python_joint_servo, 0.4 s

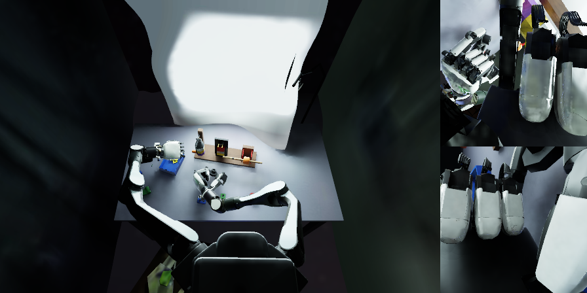R joints -37 -116 73 -119 -52 -28, 420 119 43, 51 -28 -81, -46 -89 1, 43, tips 42 110 74, 46 41 80, 22 79 11, 36 77 -2, 48 77 -19. L joints 49 -63 112 65 -75 50, 511 343 92, 26 6 -96, 23 -97 0, 48, tips 18 -110 82, 19 -36 84, 16 -73 18, 32 -72 8, 49 -71 -4. Camera -127 50 1248, 51 3 -86, 6 -100 0
right.servo_j([-0.643, -2.027, 1.272, -2.081, -0.914, -0.491])
right.gripper.move(0.043)
right.move_thumb(0.042, 0.110, 0.074)
right.move_index(0.046, 0.041, 0.080)
right.move_middle(0.022, 0.079, 0.011)
right.move_ring(0.036, 0.077, -0.002)
right.move_little(0.048, 0.077, -0.019)
left.servo_j([0.861, -1.102, 1.950, 1.143, -1.312, 0.867])
left.gripper.move(0.048)
left.move_thumb(0.018, -0.110, 0.082)
left.move_index(0.019, -0.036, 0.084)
left.move_middle(0.016, -0.073, 0.018)
left.move_ring(0.032, -0.072, 0.008)
left.move_little(0.049, -0.071, -0.004)

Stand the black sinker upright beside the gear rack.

right.servo_j([-0.684, -2.111, 1.377, -2.166, -0.937, -0.461])
right.gripper.move(0.025)
left.gripper.move(0.054)
left.move_thumb(0.018, -0.109, 0.082)
left.move_index(0.019, -0.037, 0.084)
